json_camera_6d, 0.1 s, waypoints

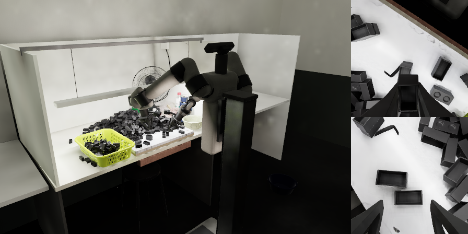R -43 83 1829, -60 77 22, -9 -33 94, 57. L -172 68 1721, 25 89 38, -29 44 -85, 21. Camera 753, 0 -94 -34
{"right": {"position": [-0.043, 0.083, 1.829], "rotation": [-0.799, -0.542, -0.262, -0.086, -0.329, 0.940], "gripper": 0.057}, "left": {"position": [-0.172, 0.068, 1.721], "rotation": [0.923, -0.108, -0.370, -0.289, 0.441, -0.850], "gripper": 0.021}}

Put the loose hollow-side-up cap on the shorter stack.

{"right": {"position": [-0.046, 0.080, 1.830], "rotation": [-0.783, -0.554, -0.282, -0.093, -0.344, 0.934], "gripper": 0.058}, "left": {"position": [-0.168, 0.063, 1.728], "rotation": [0.920, -0.073, -0.386, -0.318, 0.438, -0.841], "gripper": 0.015}}
